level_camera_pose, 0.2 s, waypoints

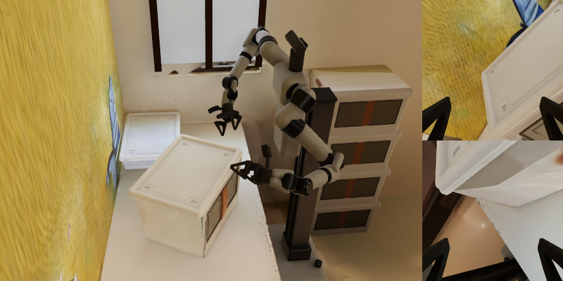R 84 1099 1689, 3 57 -82, -63 65 43, 89. L 98 952 1203, -87 12 48, 42 70 58, 89. Camera 1381, 0 56 83, 100 0 0
R521775672503557418437565543089 L525738551413512548542570558089

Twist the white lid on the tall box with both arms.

R522775669495549413446572544089 L524743545410508544543544579089
